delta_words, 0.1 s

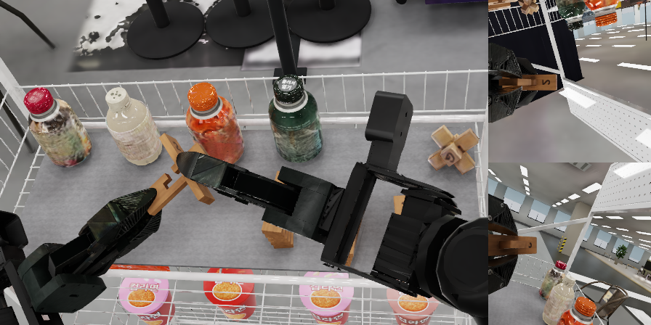R -163 542 407, -86 5 50, 24 91 33, 24. L -215 566 384, 84 -38 39, -26 -90 -34, 8. Camera 733, -16 79 59, 98 19 0

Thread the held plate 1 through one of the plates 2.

R left 11 down 5 near 6 tipaway 0 close 24 L right 0 tipaway 0 close 8
